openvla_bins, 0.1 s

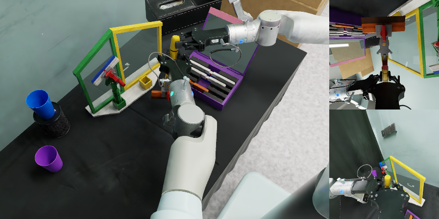R 41 -191 786, -99 15 -3, -13 -69 72, 22. L 25 -158 812, -11 -74 66, -98 -1 -17, 22. Camera 840, 0 -52 -86

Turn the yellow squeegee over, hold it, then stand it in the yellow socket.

128 128 128 128 128 128 0 127 128 128 128 127 127 0
